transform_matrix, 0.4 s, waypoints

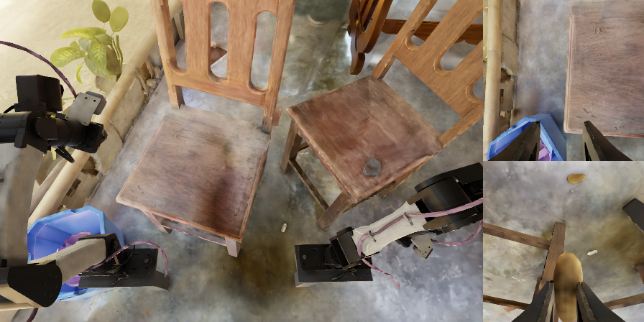R 89 -540 444, 11 4 -99, -69 72 -5, 15. L 267 311 780, 53 -5 -85, -30 -95 -13, 30. Camera -134 -44 1367, 47 -1 -88, -2 -100 0
right matrix: -0.711 -0.694 0.113 0.089 -0.694 0.718 0.043 -0.540 -0.111 -0.048 -0.993 0.444; gripper: 0.015
left matrix: 0.796 -0.295 0.529 0.267 -0.316 -0.947 -0.053 0.311 0.517 -0.126 -0.847 0.780; gripper: 0.030

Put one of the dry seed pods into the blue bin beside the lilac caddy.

right matrix: -0.702 -0.686 0.191 0.114 -0.690 0.722 0.056 -0.528 -0.177 -0.093 -0.980 0.541; gripper: 0.011
left matrix: 0.796 -0.296 0.528 0.267 -0.316 -0.947 -0.054 0.311 0.517 -0.124 -0.847 0.780
